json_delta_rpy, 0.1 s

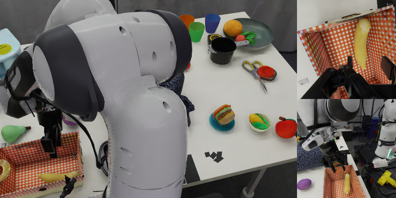R 402 184 141, -27 9 -96, -93 24 28, 52. Camera -175 33 965, 64 -17 -75, -25 -97 0

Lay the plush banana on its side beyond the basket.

{"arm": {"position": {"x": -3.6, "y": 1.2, "z": -10.4}}}
